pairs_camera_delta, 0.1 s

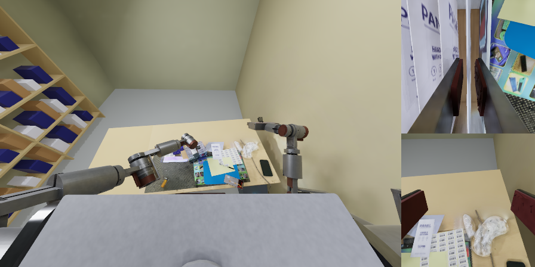R 403 -73 846, -4 -20 98, 100 0 4, 84. L -37 175 1022, 23 50 84, 41 73 -55, 11. Base. Camera 1015, 0 -60 -80

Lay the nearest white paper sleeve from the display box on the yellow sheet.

R: position x=+0 y=+0 z=+0 | L: position x=+0 y=+1 z=+2 rotation rx=+0.0 ry=+0.0 rz=-0.1 grip=+1
